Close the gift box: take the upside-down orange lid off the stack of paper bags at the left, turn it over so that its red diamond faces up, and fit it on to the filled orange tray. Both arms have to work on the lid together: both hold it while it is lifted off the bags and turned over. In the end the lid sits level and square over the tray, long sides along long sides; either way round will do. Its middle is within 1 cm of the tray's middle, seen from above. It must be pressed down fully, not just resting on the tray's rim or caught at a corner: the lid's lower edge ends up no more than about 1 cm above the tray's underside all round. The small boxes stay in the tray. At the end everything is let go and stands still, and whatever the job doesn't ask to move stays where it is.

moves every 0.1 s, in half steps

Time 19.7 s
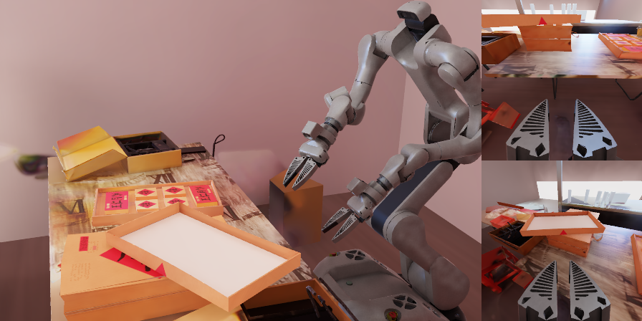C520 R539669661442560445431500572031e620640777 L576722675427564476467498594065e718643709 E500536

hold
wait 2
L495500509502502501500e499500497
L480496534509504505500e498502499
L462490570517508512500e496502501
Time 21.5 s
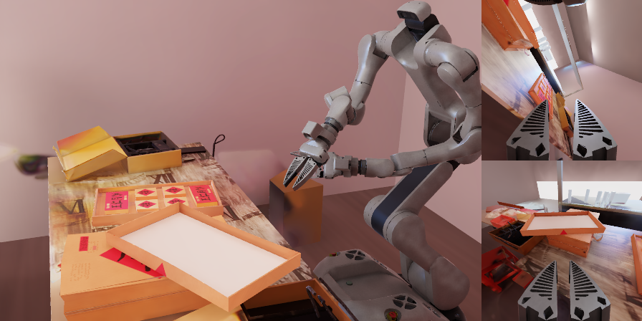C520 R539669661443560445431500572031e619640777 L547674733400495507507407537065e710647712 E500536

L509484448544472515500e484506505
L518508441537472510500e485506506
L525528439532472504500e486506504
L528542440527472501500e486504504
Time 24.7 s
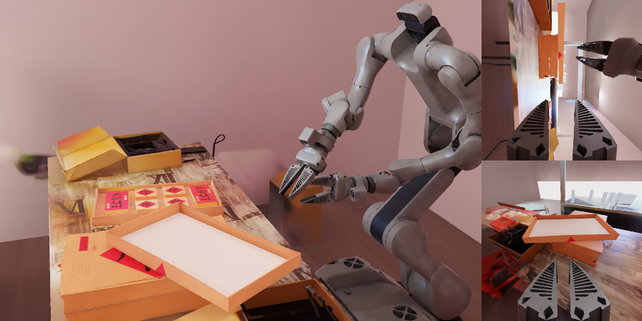C520 R535669642443560444430500572031e614640759 L553687694405496468504400500065e700648696 E500536

B513518501
B513518501
B513518502
B512518502
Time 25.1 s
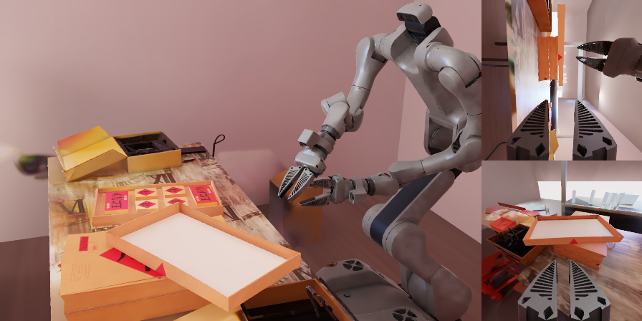C520 R534669638443560444430500572031e613640755 L552687689405496468504400500065e699648692 E500536

B513518502
B513518501
B513518501
B513518502
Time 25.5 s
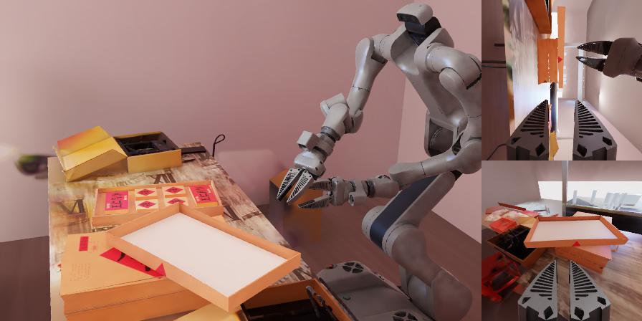C520 R532669632443560444430500571031e611640749 L551687684406496467504400500065e698648686 E500536

B513518502
B513518501
B513518501
B513518501
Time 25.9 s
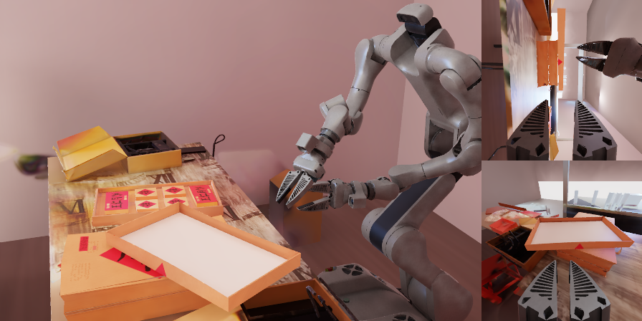C520 R531669627443560444430500571031e610640744 L549687679406496467504400500065e697648682 E500536

B513518502
B513518502
B513518502
B513518501
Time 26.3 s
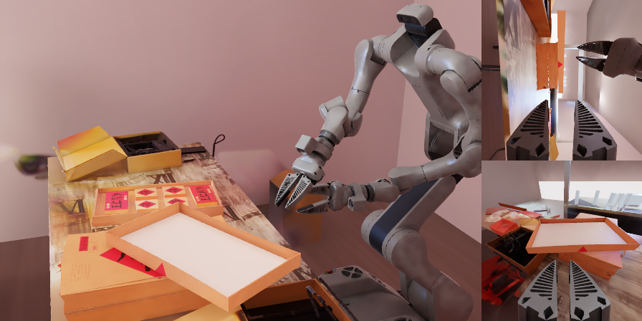C520 R530669623443560444430500571031e609640740 L548687674406496467504400500065e696648678 E500536

B513519501
B513519502
B512519502
B513518502
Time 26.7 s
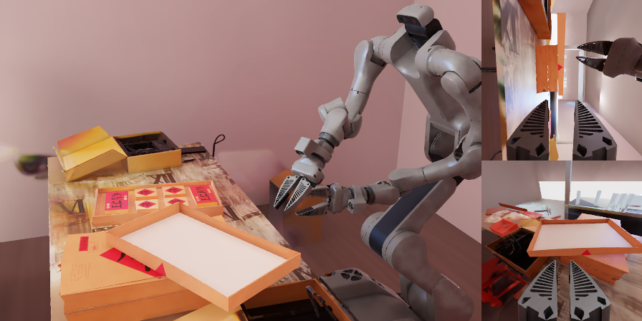C520 R529669617443560444430500571031e607640734 L547687669406496467504400500065e694648672 E500536

B513518501
B513518501
B513518501
B513518502
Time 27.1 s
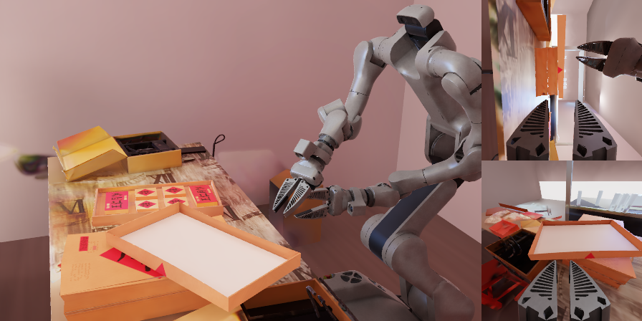C520 R528669612443560444429500571031e606640729 L546687664406496466504400500065e693648668 E500536

B513518502
B513518502
B513518501
B513518501
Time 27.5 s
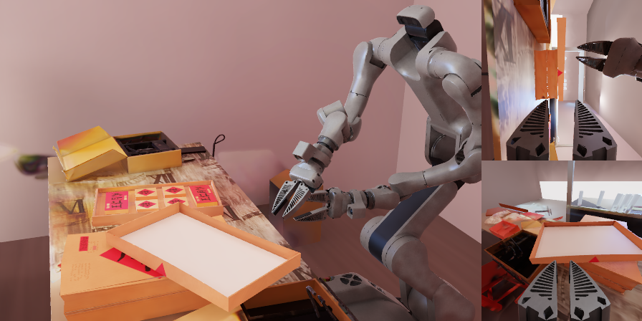C520 R527669607444560443429500571031e605640724 L545687659406496466504400500065e692648663 E500536

B513518501
B513518502
B513518502
B513518502
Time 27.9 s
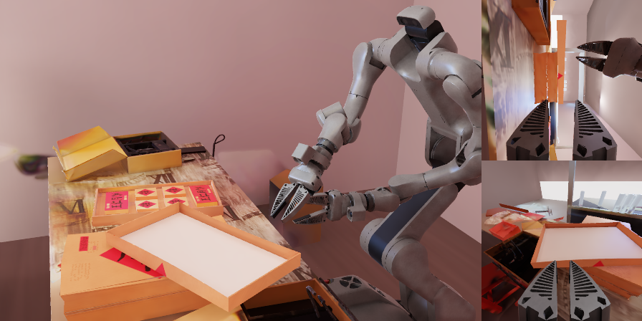C520 R526669602444560443429500571031e603640720 L544687653406496466504400500065e691648658 E500536

B513518501
B513518501
B512518502
B512518502
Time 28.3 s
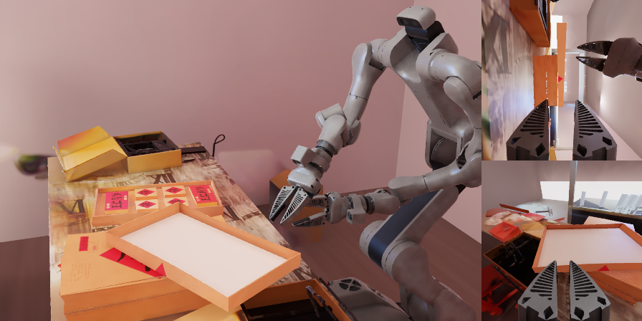C520 R525669597444560443429500570031e602640715 L542687648406496466504400500065e690648653 E500536

B512518502
B513518501
B513518501
B513519502
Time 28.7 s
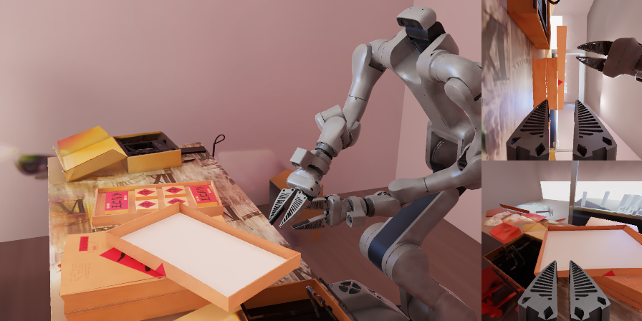C520 R524669592444560443429500570031e601640710 L541687643406496466504400500065e689648649 E500536

B513519502
B513519502
B513518501
B513518501
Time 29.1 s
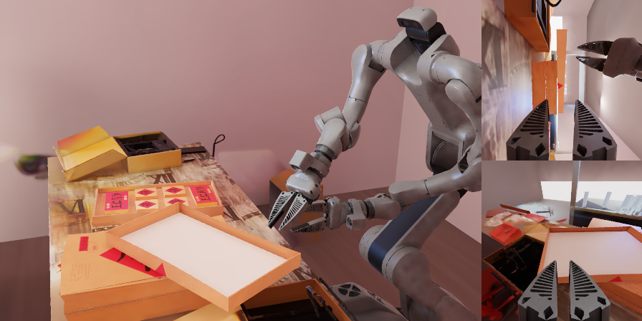C520 R523669586444560443429500570031e600640705 L540687638406496465504400500065e687648644 E500536

B513518501
B513518502
B513518502
B513518502
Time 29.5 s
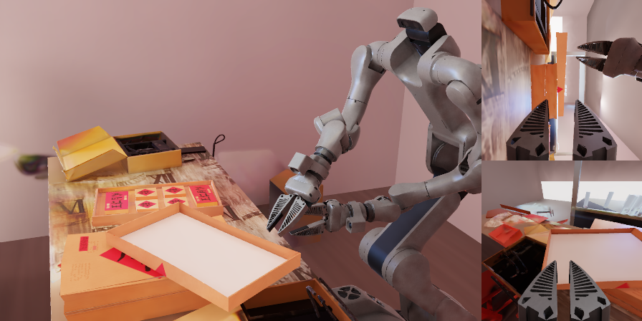C520 R522669581444560443429500570031e598640700 L539687633406496465504400500065e686648639 E500536

B513518501
B513518501
B513518502
B513518502
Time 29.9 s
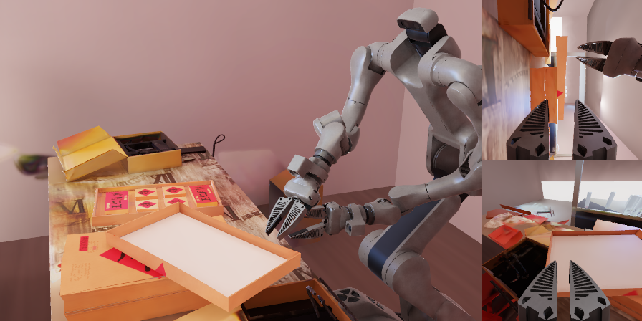C520 R521669576444560443428500570031e597640695 L538687628406496465504400500065e685648634 E500536

B513518502
B513518501
B513518501
B513518501
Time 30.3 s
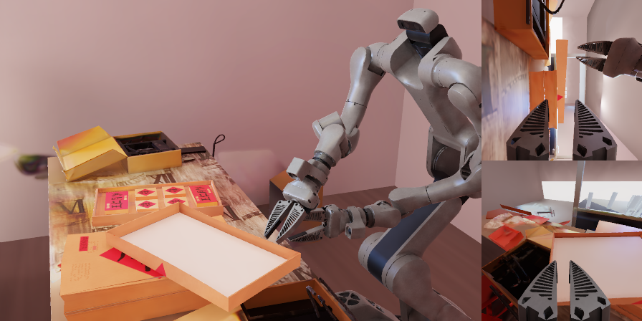C520 R520669571444560443428500570031e596640690 L537687623406496465504400500065e684648630 E500536

B513518502
B513518502
B513518502
B513518501
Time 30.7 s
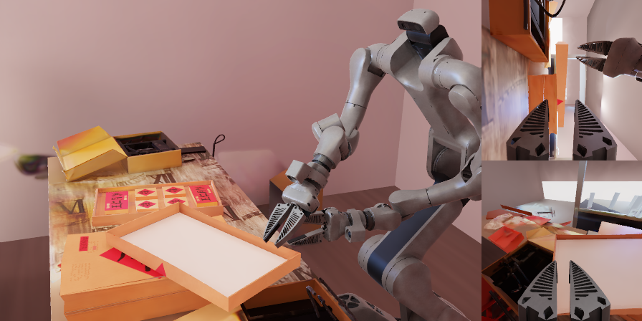C520 R519669567445560442428500569031e595640686 L536687619407496465504400500065e683648626 E500536

B513518501
B513519502
B513519502
B513519502
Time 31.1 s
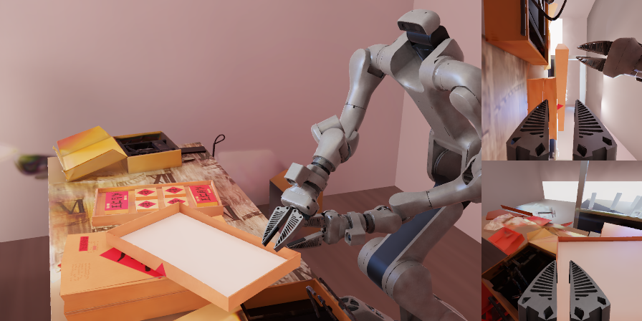C520 R518669561445560442428500569031e593640680 L535687613407496464504400500065e682648620 E500536

B513518501
B513518501
B513518501
B513518502
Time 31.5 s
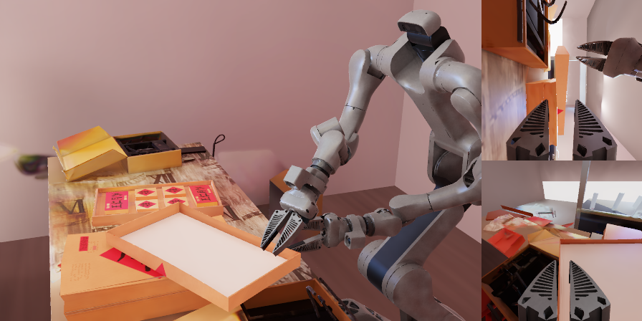C520 R517669556445560442428500569031e592640675 L534687608407496464504400500065e681648615 E500536

B513518502
B510514501
B507510501
B504506501
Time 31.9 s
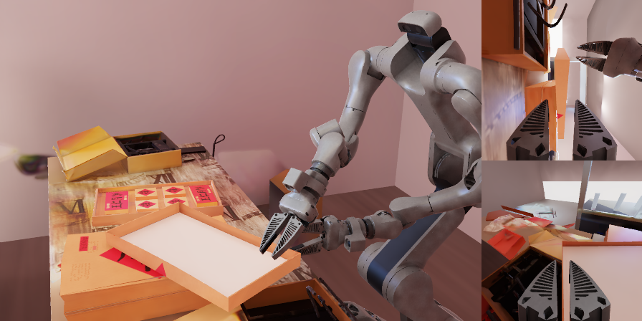C520 R516669552445560442428500569031e591640671 L533687604407496464504400500065e680648611 E500536

hold
hold
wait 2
R497512497 L490500492
R495522496 L483500483
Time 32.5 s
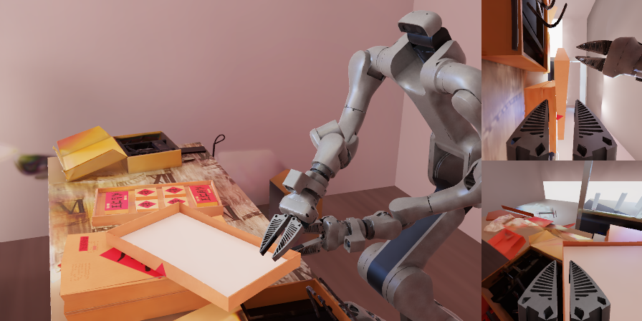C520 R516671551445560442428500569031e591640671 L532687602407496464504400500065e679649611 E500536

R491530495 L478500479
R493520497 L486502486
R494520498 L486502486
R495522496 L484502485
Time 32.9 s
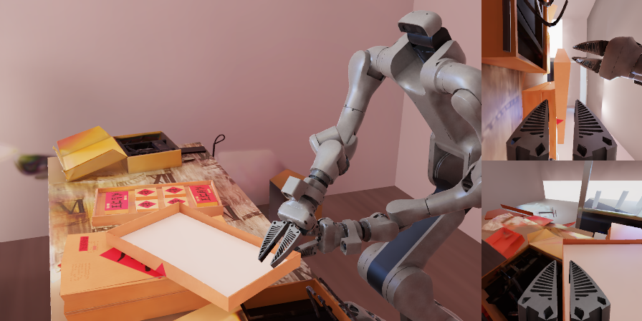C520 R515675550445560442428500569031e591640672 L529687599407496464504400500065e677649609 E500536

R494526498 L481500482
R494522498 L484502485
R494520498501500498500 L486502486
R496518499 L488502487
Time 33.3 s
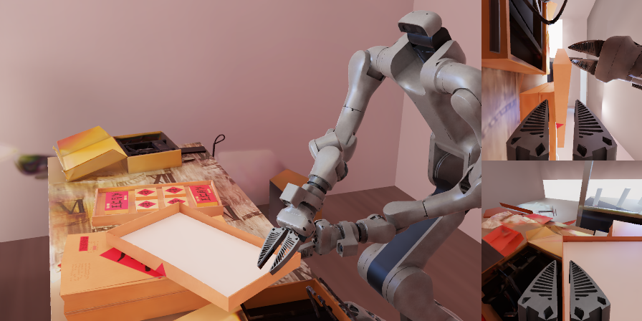C520 R515679550445561442427500569031e590641673 L526687597407496464504400500065e675650608 E500536

R497516497 L490502488
R497516497 L489502489500498500500
R496516499 L491502490
R496512499 L491500490
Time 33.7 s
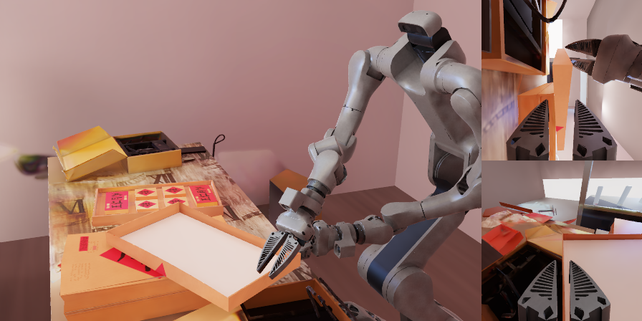C520 R515682549446561442427501569031e590641673 L524687595407496464504400500065e674651607 E500536

R498510499 L495502490
R498508499 L495502490
R498510499 L495502492
R498510499 L494502493
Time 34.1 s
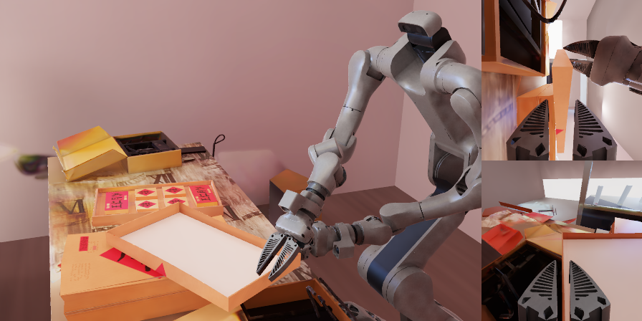C520 R514684549446561442427501569031e590641673 L523687594407496463504400500065e673651607 E500536

R500510500 L496502494
R500510500 L496502494
R500510500 L496502494
R500510500 L496502494
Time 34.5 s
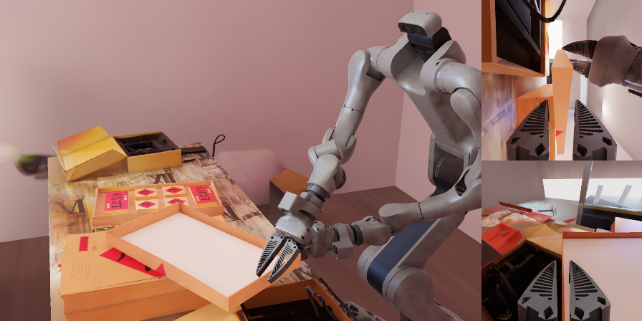C520 R514685549446561442427500569031e590641674 L522687593407496463504400500065e672651606 E500536

R500508500 L496502494
R500508500 L497502497
R500508500 L497502497
R500510500 L498502495
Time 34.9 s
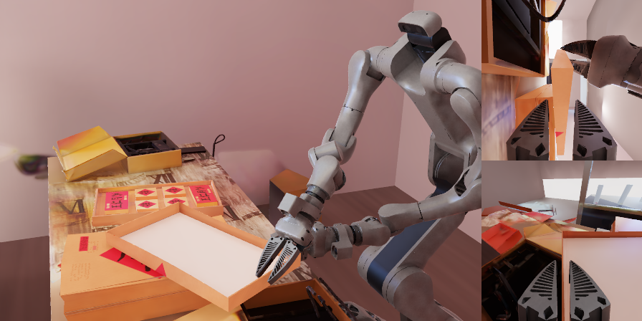C520 R514686549446561442427500569031e590641674 L521687592407496463504400500065e672651606 E500536

R502510501 L496504494
R502508501 L496502494
R502510501 L497502497
R502510501 L497502497
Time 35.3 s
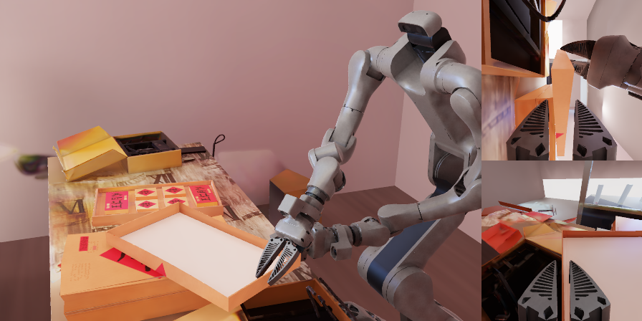C520 R514687549445561442427500569031e590641674 L521687591407496463504400500065e671651606 E500536

R502510501 L498502495
R502508501 L498502495
R502508501e493502508
R502506501e493502506
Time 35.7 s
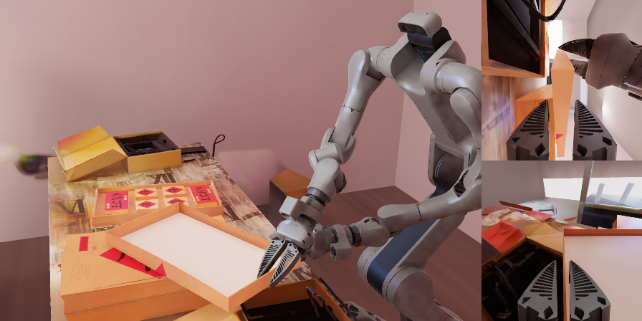C520 R515688549446561442427501569031e590641674 L520687591407496463504400500065e671651605 E500536

R495500502
R496500500
R496500500
hold
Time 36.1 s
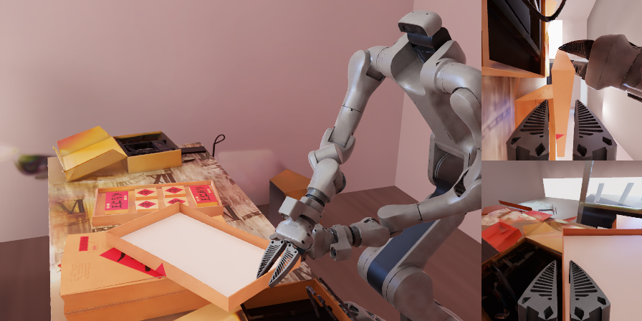C520 R514688549446561442427500569031e589641675 L520687591407496463504400500065e671651605 E500536

hold
hold
hold
R500500500500500500469 L500500500500500500460
R500500500500500500469 L500500500500500500460
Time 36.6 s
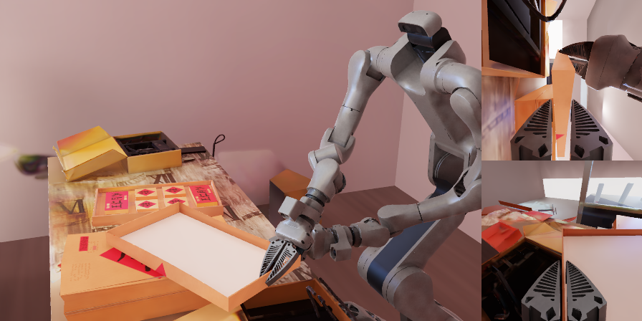C520 R514688549446561442427501569013e589641675 L520687591407496463504400500047e671651605 E500536

R500500500500500500487 L500500500500500500460
L500500500500500500463
L500500500500500500463
L500500500500500500463
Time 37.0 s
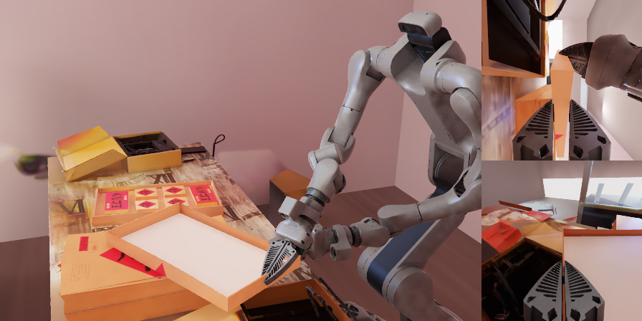C520 R514688549446561442427501569003e589641675 L520687591407496463504400500038e671651605 E500536

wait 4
R495452502491500507498 L497464503492502505490
R491404507484502513498 L496430505485502511490
R482384519478506513498 L491420514478506513490
R474388529475508510498 L487426523475510510490
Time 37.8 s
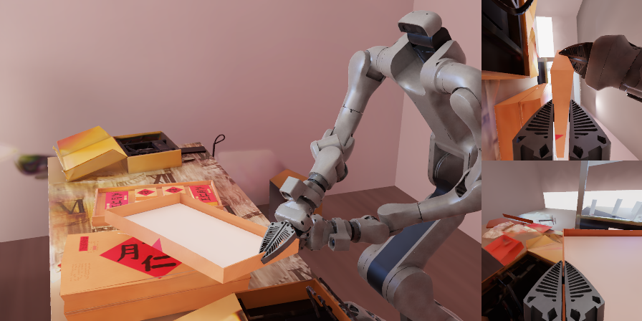C520 R512670551440550437429503570003e590644679 L519675592407486467511401512038e671651603 E500536

R477424526481508506498 L488452521483508506490
R486460520488506504498e519510512 L492474516490504503490
R487476517493506502498e521508506 L493486512493504502490
R490476515493504502498 L494486511491504501490
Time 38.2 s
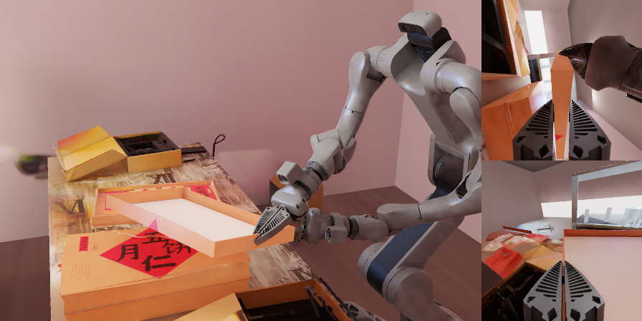C520 R508661555436543436432508573003e592646683 L517669595406481472514403519038e671651601 E500536

R490474515493504502498 L494486511491504501490
R490476515493504502498 L493486512493504502490
R490476515491504501498 L493486512493504502490
R490478515491504501498 L493486512494504500490
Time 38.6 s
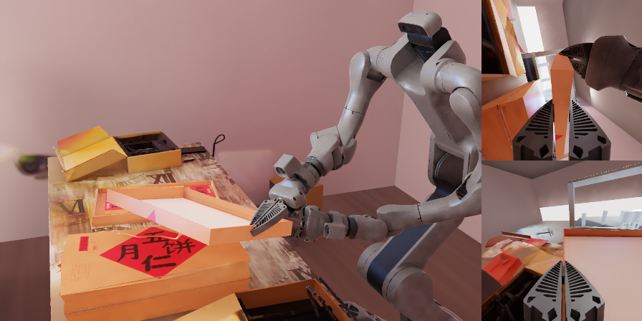C520 R506657557435540436434510574003e593647684 L516667597405479475515404523038e670651599 E500536

R487480517494504500498e518506503 L492488514494504500490
R487480518494504500498e521504502 L491488514493504502490
R488480519493504502498 L492488516493506502490
R490482520493504502498 L492490514493506502490
